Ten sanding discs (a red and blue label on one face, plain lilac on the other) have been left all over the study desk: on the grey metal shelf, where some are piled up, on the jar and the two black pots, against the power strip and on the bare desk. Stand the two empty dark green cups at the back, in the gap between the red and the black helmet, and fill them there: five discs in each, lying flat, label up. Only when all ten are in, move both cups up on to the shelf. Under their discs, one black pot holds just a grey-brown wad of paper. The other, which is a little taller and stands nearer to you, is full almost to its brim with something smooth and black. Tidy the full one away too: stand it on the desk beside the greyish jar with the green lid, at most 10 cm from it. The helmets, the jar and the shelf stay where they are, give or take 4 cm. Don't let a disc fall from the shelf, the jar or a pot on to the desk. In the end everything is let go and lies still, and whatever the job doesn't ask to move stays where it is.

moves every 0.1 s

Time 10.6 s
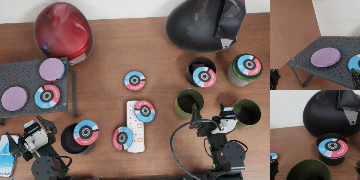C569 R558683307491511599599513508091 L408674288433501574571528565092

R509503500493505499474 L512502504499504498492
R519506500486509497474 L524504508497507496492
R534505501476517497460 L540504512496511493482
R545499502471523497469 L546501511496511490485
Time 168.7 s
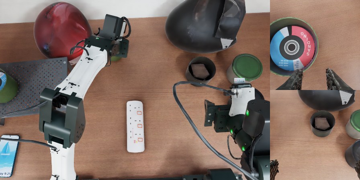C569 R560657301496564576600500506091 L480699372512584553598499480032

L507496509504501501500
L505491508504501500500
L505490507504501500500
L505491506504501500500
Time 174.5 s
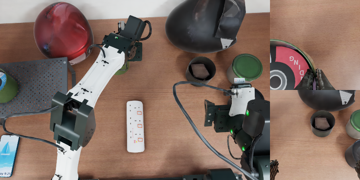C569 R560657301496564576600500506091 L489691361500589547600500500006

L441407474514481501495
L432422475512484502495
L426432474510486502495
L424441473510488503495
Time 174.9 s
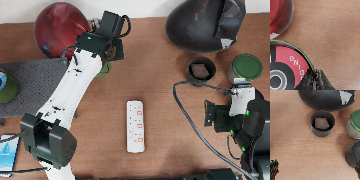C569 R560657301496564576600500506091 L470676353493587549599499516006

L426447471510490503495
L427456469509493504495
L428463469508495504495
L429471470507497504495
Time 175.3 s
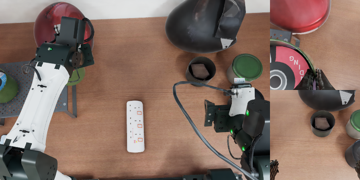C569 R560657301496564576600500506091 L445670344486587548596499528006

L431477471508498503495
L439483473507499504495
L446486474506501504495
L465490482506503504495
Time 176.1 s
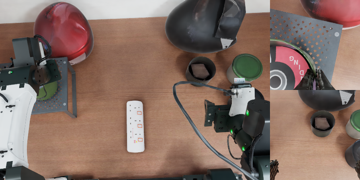C569 R560657301496564576600500506091 L422677334484587547594499533006

L497475498508502504495
L496475498507502504495
L496475497507502504495
L497477498507501504495
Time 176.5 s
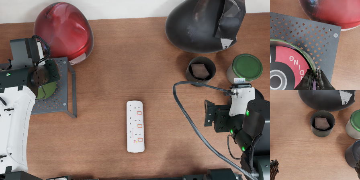C569 R560657301496564576600500506091 L422673333484585551595499532006

L497483499505500503495
L498492500
L498499501
L498500501
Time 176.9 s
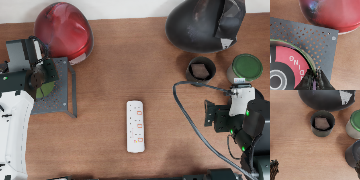C569 R560657301496564576600500506091 L421670333483583554595499531006

L498500501
L498506501
L498510502
L499515501
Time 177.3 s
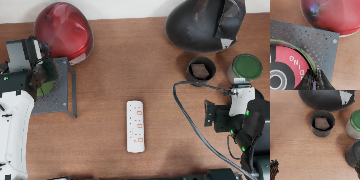C569 R560657301496564576600500506091 L421670334482581555595500532006

L500515498
L500515497
L499513499
L499514499
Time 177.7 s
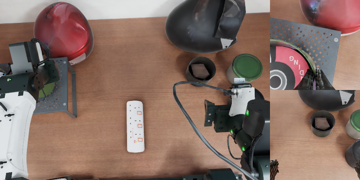C569 R560657301496564576600500506091 L421673334482582555595500532006

L499515498
L499514498
L499512498
L499508498
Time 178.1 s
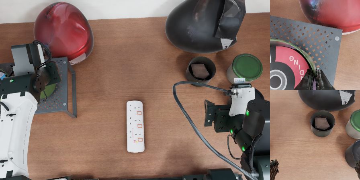C569 R560657301496564576600500506091 L421676334482582555595500531006

L499507499
L499507498
L499507498
L499506498
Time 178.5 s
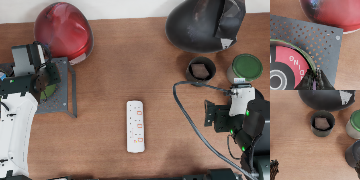C569 R560657301496564576600500506091 L421677334482582554595500532006

L499504499
L500502500
L500502500
L500502500499500499519
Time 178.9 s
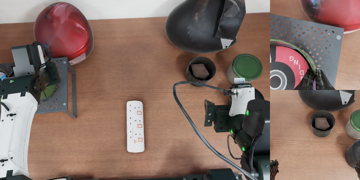C569 R560657301496564576600500506091 L420677334482582554595500532009

L500502500499500500519
L501503500499500499513
L503503500
L503503500
L503503500
L503495500
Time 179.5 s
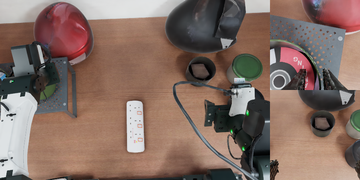C569 R560657301496564576600500506091 L420676333480582554595502532024

L503486500
L503475501
L503470502
L505469498
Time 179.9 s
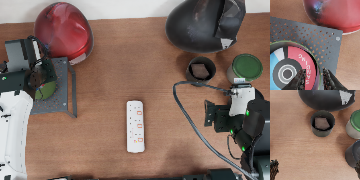C569 R560657301496564576600500506091 L420669332480583553595502532024

L507469496501501499500
L507477487503501499522
L506484480505501499522
L507494459507501500540
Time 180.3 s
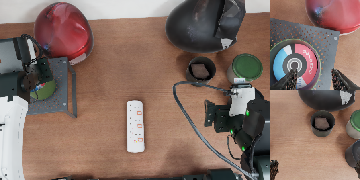C569 R560657301496564576600500506091 L420662329480581555595502532045

L508503443508502501540
L507508433509502502529
L507509431511502503511
L508511434510503502500
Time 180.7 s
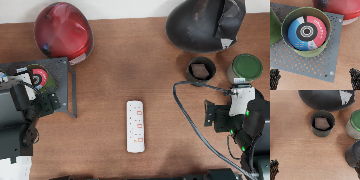C569 R560657301496564576600500506091 L422662305476572566594501533091

L508512438509503502500
L508513453506504501500
L508513467503505500500
L507512484500505499500
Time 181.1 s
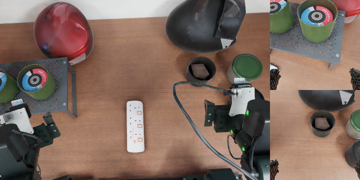C569 R560657301496564576600500506091 L422662288473563573594500534091

L508513494498505499500
L507511499497505498500
L506510500497504498500
L506509500497503498500
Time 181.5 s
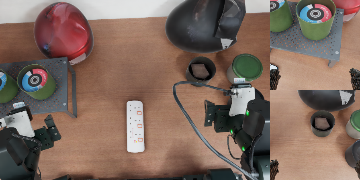C569 R560657301496564576600500506091 L423662288475563574595501532091

L505509500497503498500
L504508500498502498500
L503506501
L502504500
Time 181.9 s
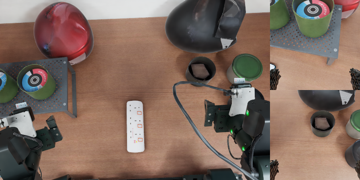C569 R560657301496564576600500506091 L424664287477564573595500530091

hold
hold
hold
hold
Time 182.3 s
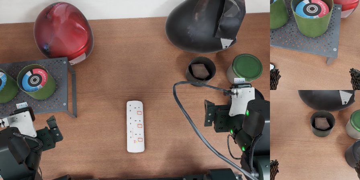C569 R560657301496564576600500506091 L424665288478565573595499530091

hold
hold
hold
hold
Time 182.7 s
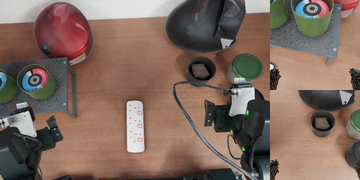C569 R560657301496564576600500506091 L424665288478565573595499530091

hold
hold
hold
hold
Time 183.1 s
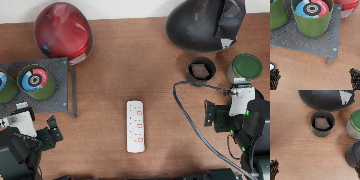C569 R560657301496564576600500506091 L424665287478565573595499530091

done
